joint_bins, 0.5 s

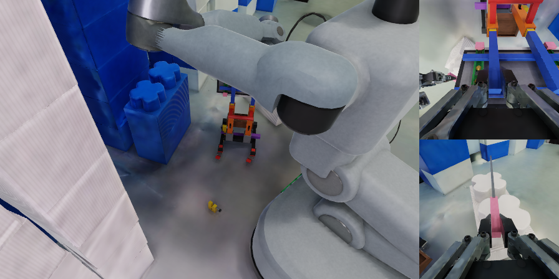R joints -27 15 -73 119 70 37 67, 375 -394 263, 81 -32 -50, -38 -93 -1, 14. L joints -33 -74 82 -114 48 -22 50, 372 -134 368, 30 -36 -88, 76 65 0, 16. Camera -143 566 1000, 50 -44 -75, -66 -75 0

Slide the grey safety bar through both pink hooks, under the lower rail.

109 55 104 151 91 144 44 0 128 128 128 128 128 128 128 0
